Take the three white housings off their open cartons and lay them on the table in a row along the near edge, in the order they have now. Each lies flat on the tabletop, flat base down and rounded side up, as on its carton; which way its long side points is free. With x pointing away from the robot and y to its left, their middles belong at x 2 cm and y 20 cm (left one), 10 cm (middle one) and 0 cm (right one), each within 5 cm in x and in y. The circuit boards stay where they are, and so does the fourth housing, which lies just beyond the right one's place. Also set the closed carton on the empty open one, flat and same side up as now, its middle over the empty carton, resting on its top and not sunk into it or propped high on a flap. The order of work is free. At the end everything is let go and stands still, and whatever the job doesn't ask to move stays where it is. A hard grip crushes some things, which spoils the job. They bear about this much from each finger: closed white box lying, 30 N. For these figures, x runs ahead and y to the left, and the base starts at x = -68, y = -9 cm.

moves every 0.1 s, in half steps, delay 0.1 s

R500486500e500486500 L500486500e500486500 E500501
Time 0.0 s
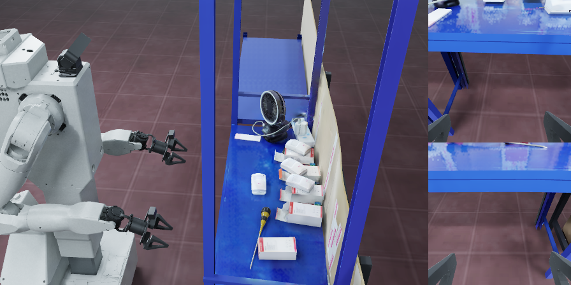C534 R464831574593536490489500401089e307821596 L475828700594534494494501400089e315821706 E500540

R502474498e502472500 L502468500e502472500
R500462498e502462500 L502456500e502462500
R500458496e502458500 L500452500e500458500
R500458496e502456500 L500452500e500456500
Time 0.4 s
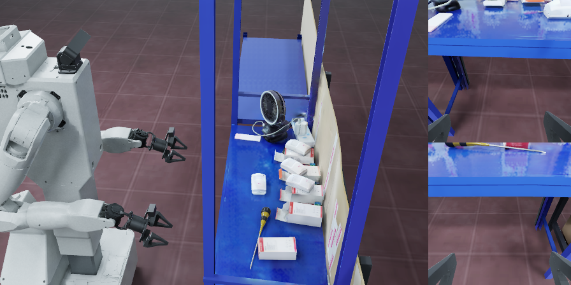C534 R464826574593536490489500401089e307816596 L475824700594534494494501400089e315816706 E500540

R502456498e502456500 L500452500e500456500
R502456498e502456500 L502452500e502456500
R502456498e502456500 L502452500e502456500
R500456498e500456500 L500452500e500456500
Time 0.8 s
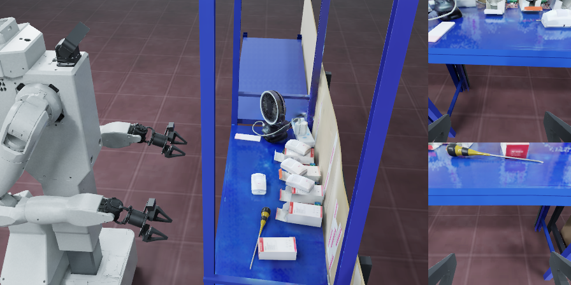C534 R464819574593536490489500401089e307810596 L475817700594534494494501400089e315809706 E500540

R500456498e500456500 L500452500e500456500
R502456498e502456500 L500452500e500456500
R502456498e502456500 L502452500e500456500
R500456498e500456500 L502452500e502456500
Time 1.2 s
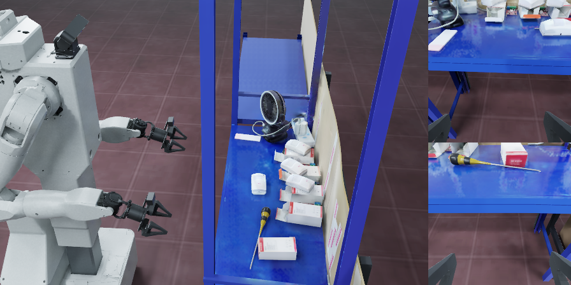C534 R464812574593536490489500401089e307803596 L475810700594534494494501400089e315802706 E500540

R500456498e500456500 L500452500e500456500
R500456498e502456500 L500452500e500456500
R502456498e502456500 L500454500e500456500
R502456498e502456500 L500454500e500456500
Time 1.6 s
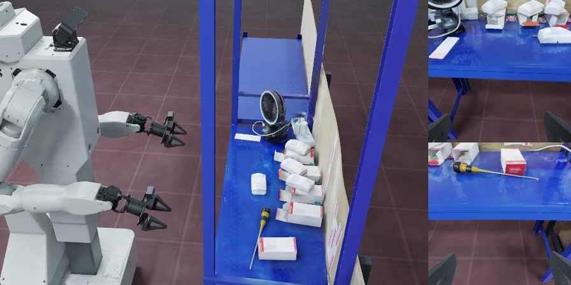C534 R464806574593536490489500401089e307796596 L475804700594534494494501400089e315796706 E500540

R500456498e500456500 L502454500e500456500
R500456498e500454500 L502452500e502456500
R500456498e500456500 L500452500e500456500
R502456496e502456500 L500452500e500456500
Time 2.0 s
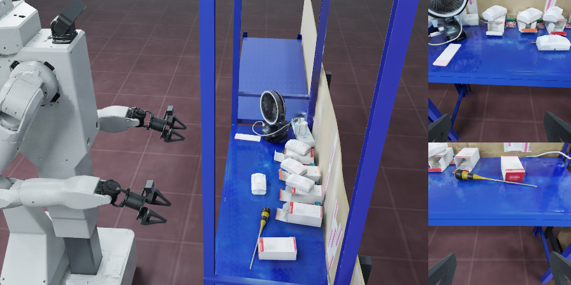C534 R464799574593536490489500401089e307789596 L475797700594534494494501400089e315789706 E500540

R502456498e502456500 L500454500e500456500
R500456498e500456500 L502454500e500456500
R500456498e500456500 L502454500e500456500
R500456498e500456500 L500452500e500456500
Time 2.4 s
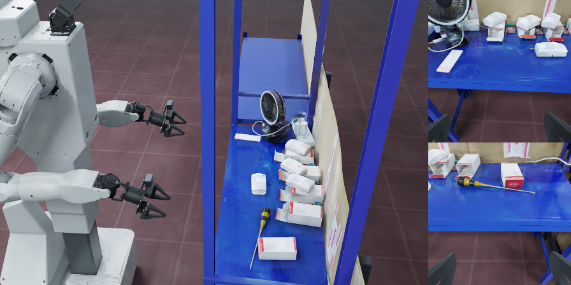C534 R464791574593536490489500401089e307782596 L475789700594534494494501400089e315781706 E500540

R502456498e502456500 L500452500e500454500
R502456498e502456500 L500454500e500456500
R500456498e500456500 L500454500e500456500
R500456498e500456500 L500454500e500456500
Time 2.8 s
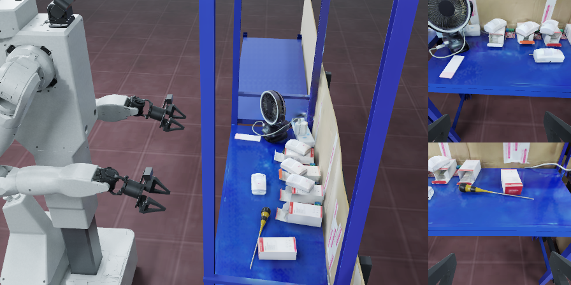C534 R464784574593536490489500401089e307775596 L475782700594534494494501400089e315774706 E500540

R500456498e500456500 L502454500e500456500
R500456498e502456500 L502452500e502456500
R502456498e502456500 L500454500e500454500
R502456500e502456500 L500454500e500454500
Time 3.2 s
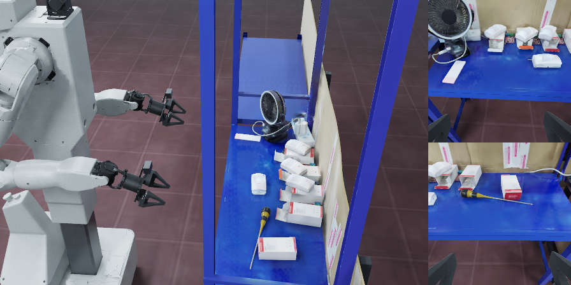C534 R464777574593536490489500401089e307768596 L475775700594534494494501400089e315767706 E500540

R500454500e500456500 L500454500e500456500
R500456498e500456500 L500454500e500456500
R500456500e500456500 L500456500e500456500
R500456500e500456500 L500454500e500456500
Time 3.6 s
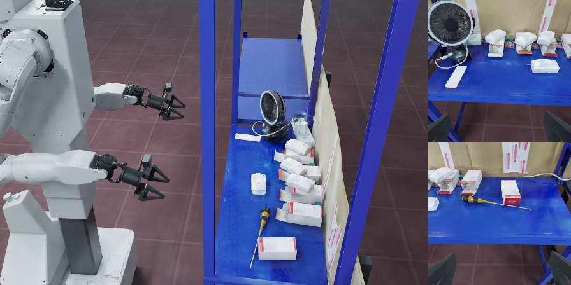C534 R464771574593536490489500401089e307761596 L475769700594534494494501400089e315761706 E500540

R500456498e500456500 L500454500e500456500
R502456498e502456500 L500454500e500456500
R502454500e502456500 L500454500e500454500
R500454500e500454500 L500454500e500454500
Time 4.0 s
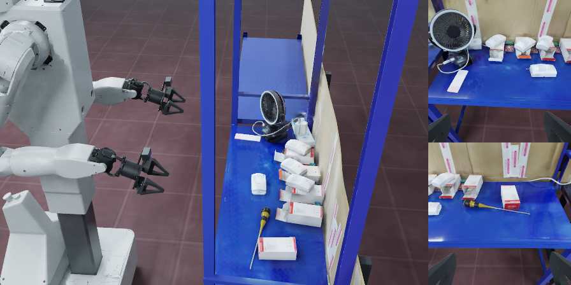C534 R464763574593536490489500401089e307754596 L475761700594534494494501400089e315753706 E500540

R500454500e500454500 L502454500e502456500
R500458498e500458500 L502456500e502458500
R500472498e500472500 L500470500e500472500
R500486500e500486500 L500484500e500486500
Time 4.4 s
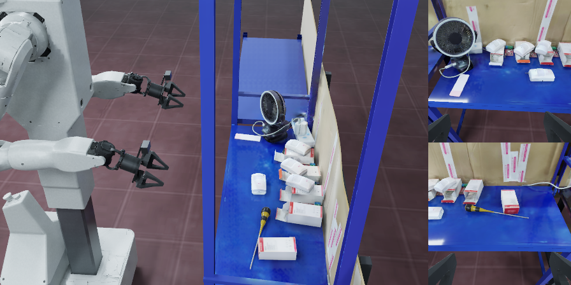C534 R464758574593536490489500401089e307748596 L475755700594534494494501400089e315748706 E500540

R502494500e502494500 L500494500e500494500
R502496500e502498500 Le500498500
Re500498500 Le500498500
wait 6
B505501500
B510502500
B515503499
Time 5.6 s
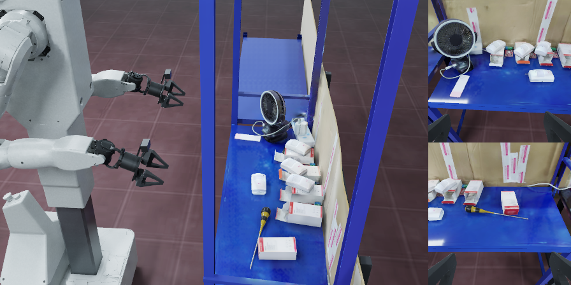C534 R465757574593536490489500401089e307747596 L475754700594534494494501400089e316747706 E500540

B518504499
B519504499
B519504499
B519504499
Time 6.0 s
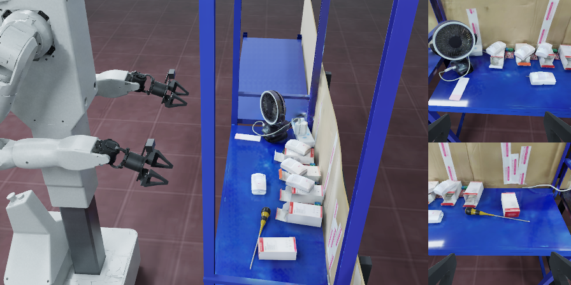C534 R469757574593536490489500401089e311747596 L479754700594534494494501400089e320747706 E500540

B519505498
B519505498
B519505498
B519505499
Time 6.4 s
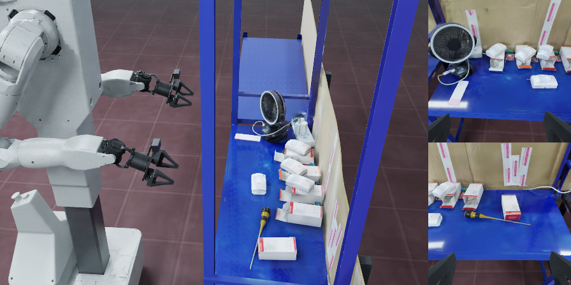C534 R474757574593536489489500401089e316747597 L484754700594534494493501400089e325747707 E500540

B519504499
B519504498
B519504498
B519505498
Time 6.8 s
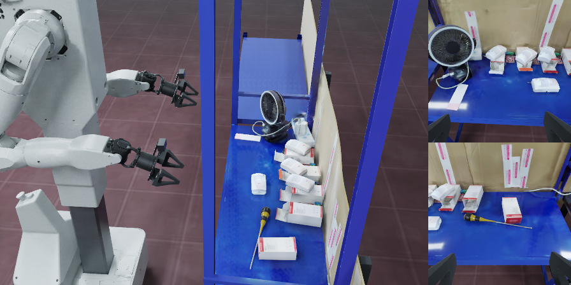C534 R479757574593536489488500401089e321747598 L490754701594534494493501400089e331747707 E500540

B519505499
B519505499
B519505499
B519505499
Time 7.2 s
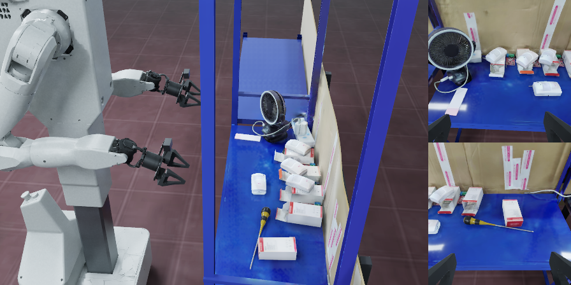C534 R484757575593536489488500401089e326747598 L495754701594534493493501400089e336747708 E500540

B519505498
B519504498
B519504498
B519504499
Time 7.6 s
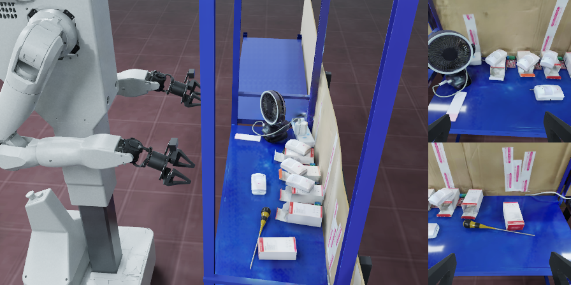C534 R488757575593536489488500401089e330747599 L500754701594534493492501400089e340747708 E500540

B519505499
B519505499
B519505498
B519505498
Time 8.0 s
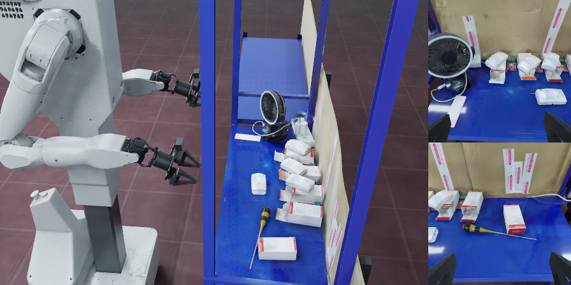C534 R493757575593536488487500401089e336747599 L505754701594534493492501400089e346747709 E500540

B519505498
B519505499
B519504499
B519504499
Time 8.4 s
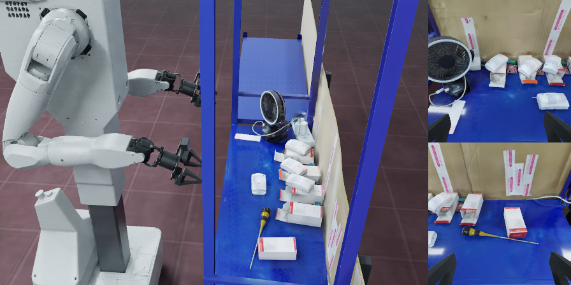C534 R497757575593536488487500401089e340747600 L510754701594534493492501400089e351747710 E500540

B519504498
B519505498
B519505499
B519505499
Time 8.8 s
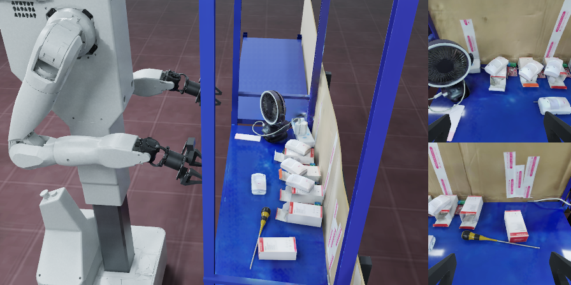C534 R502757575593536488487500401089e345747600 L515754701594534492492501400089e356747710 E500540

B519505499
B518505498
B518504498
B518504498
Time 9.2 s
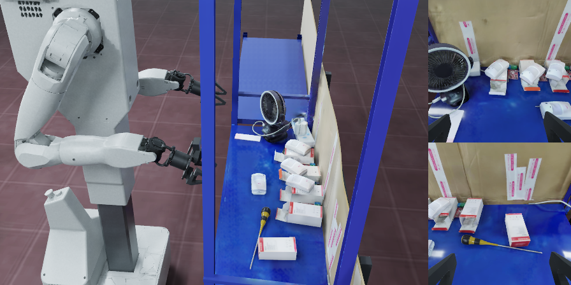C534 R507757575593536488487500401089e350747601 L520754701594534492491501400089e361747711 E500540

B519504499
B519505499
B519505499
B519505498
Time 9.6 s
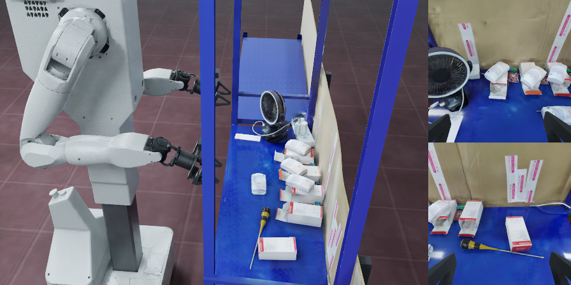C534 R512757576592536487486500401089e355747602 L525754702594534492491501400089e366747711 E500540

B519505498
B519505498
B519505499
B519504499
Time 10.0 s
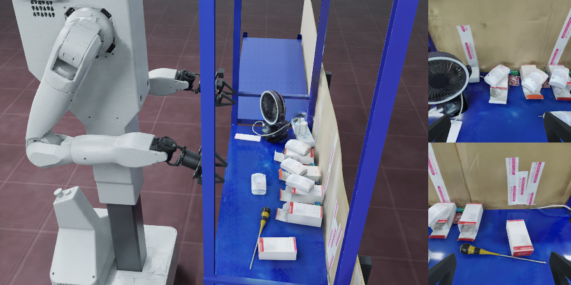C534 R516757576592536487486500401089e359747602 L530754702594534492491501400089e371747712 E500540

B519504499
B519504498
B519505498
B519505498
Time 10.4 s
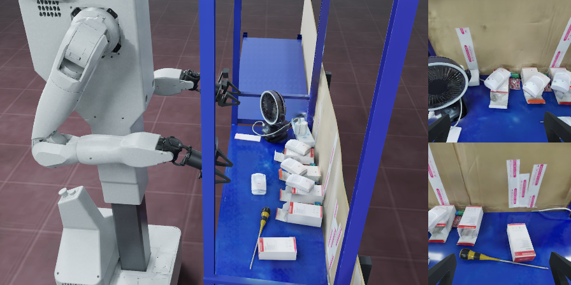C534 R521757576592536487486500401089e365747603 L536754702594534491490501400089e377747712 E500540

B519505499
B519505499
B519505498
B519504498
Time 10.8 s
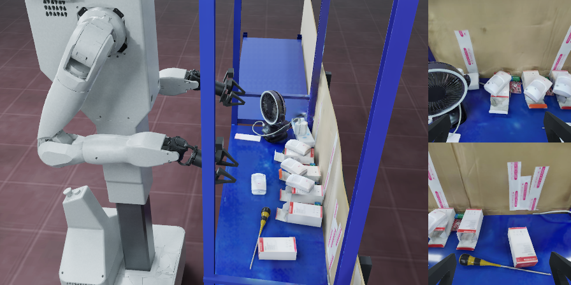C534 R526757576592536487486500401089e369747603 L541754702593534491490501400089e382747713 E500540

B519504498
B519504499
B519505499
B519505499
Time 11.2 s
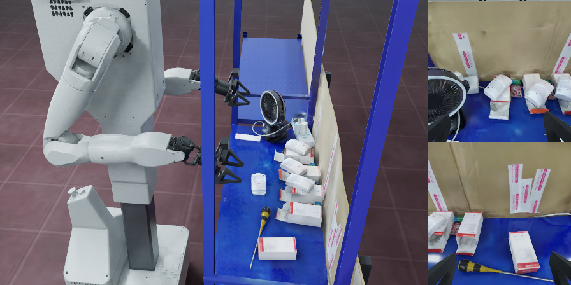C534 R531757576592536486485500401089e374747604 L546754702593534491490501401089e387747713 E500540

B519505499
B519505498
B514504499
B509503499
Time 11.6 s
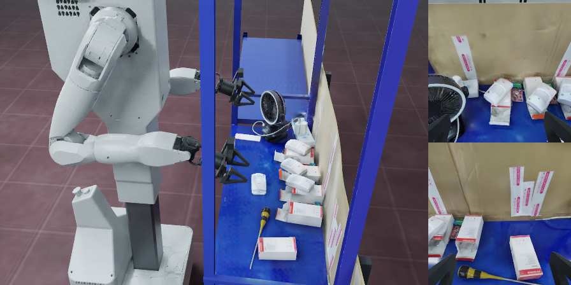C534 R535757576592536486485500401089e378747604 L550754702593534491490501401089e391747713 E500540

hold
hold
hold
hold
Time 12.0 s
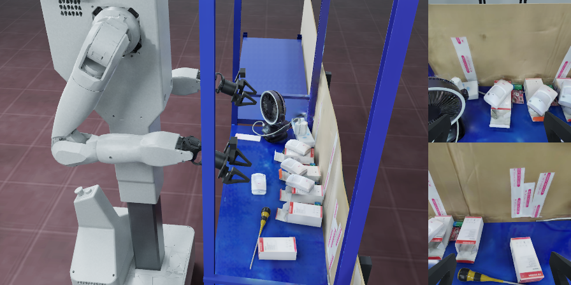C534 R536757576592536486485500401089e380747604 L552754702593534491490501401089e393747714 E500543

E500616
E500616
E500569
E500513
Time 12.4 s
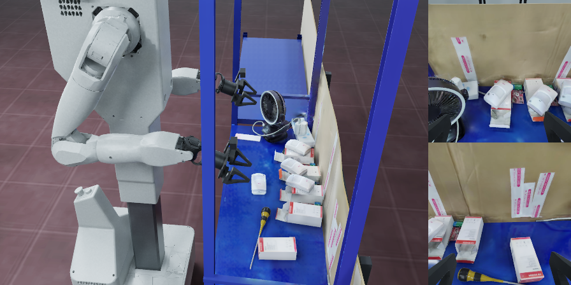C534 R536757576592536486485500401089e380747604 L552754702593534491490501401089e393747714 E500561

hold
hold
R507502507500490504500 L502498500500498504500
R514506514501482508500 L502498500501498508500
R531514526500464516500 L506496499501494512500
